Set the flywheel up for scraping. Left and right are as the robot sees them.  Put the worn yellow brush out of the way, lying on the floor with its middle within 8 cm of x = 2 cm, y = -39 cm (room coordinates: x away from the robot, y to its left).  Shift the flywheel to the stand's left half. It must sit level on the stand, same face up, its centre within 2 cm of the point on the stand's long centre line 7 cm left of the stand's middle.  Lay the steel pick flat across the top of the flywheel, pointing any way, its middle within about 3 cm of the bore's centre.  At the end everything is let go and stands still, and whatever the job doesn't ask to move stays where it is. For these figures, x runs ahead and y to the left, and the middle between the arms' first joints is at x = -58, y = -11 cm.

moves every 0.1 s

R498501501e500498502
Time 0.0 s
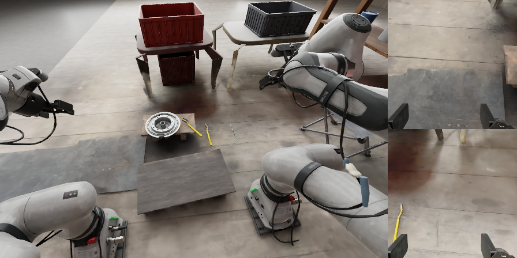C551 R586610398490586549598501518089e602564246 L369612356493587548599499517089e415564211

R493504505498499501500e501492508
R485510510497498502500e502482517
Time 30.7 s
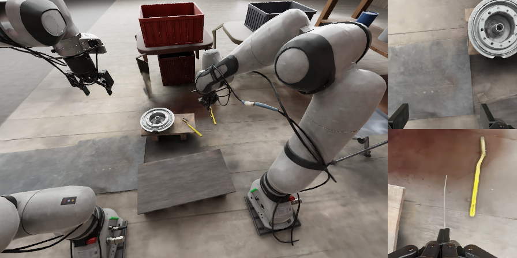C551 R522669426503600503596496527003e572542335 L402604376500600501600500501089e403537255

R407487510500497499498e463521523
R404488501499497500498e462524520
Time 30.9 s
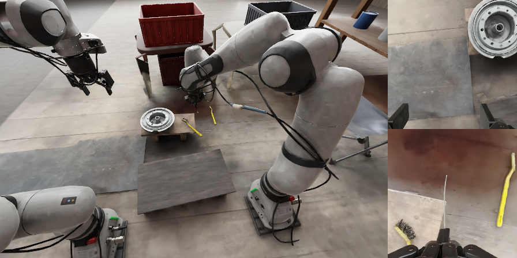C551 R497666428503600503595496530003e562548341 L402604376500600501600500501089e403537255

R407490492499497500498e462525516
R411491484499497500498e463526512
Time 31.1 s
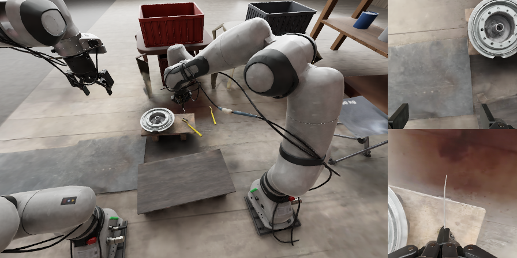C551 R477664425502600503595497532003e554553344 L402604376500600501600500501089e403537255

R418491479499498501498e466526509
R429493476498499501498e470524506
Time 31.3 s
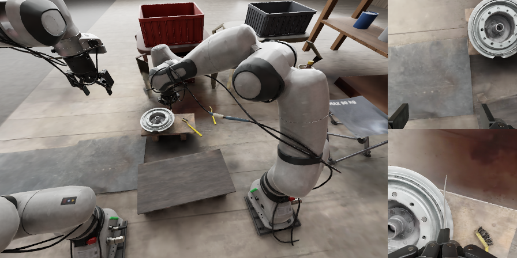C551 R461662420501600502594498534003e548558345 L402604376500600501600500501089e403537255

R441494476e474523504
R452496478499499501498e478520502
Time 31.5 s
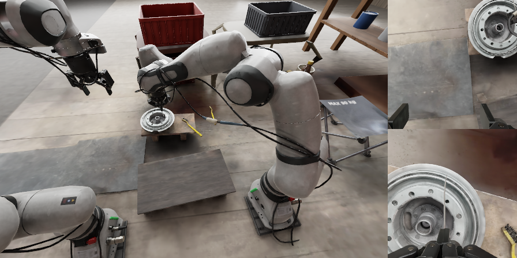C551 R449661414500600501594499535003e543562345 L402604376500600501600500501089e403537255

R466497483e484514501
R482498490e491508501
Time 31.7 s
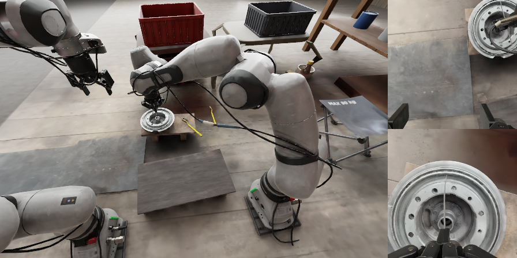C551 R443661411500600501594500535003e540564345 L402604376500600501600500501089e403537255

R495499497e496505502
hold
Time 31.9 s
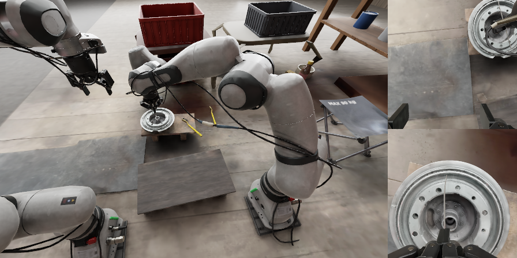C551 R442661411500600501594500535003e539565345 L402604376500600501600500501089e403537255

hold
hold
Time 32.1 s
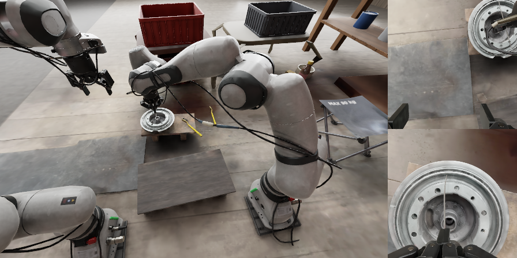C551 R442661411500600501594500535003e539565345 L402604376500600501600500501089e403537255

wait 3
R501507499
R502514499
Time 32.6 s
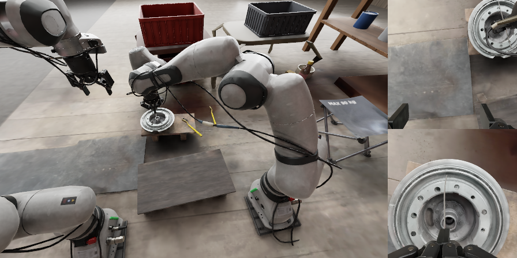C551 R442662410500600500594499535003e539565346 L402604376500600501600500501089e403537255

R502520499
R502522500
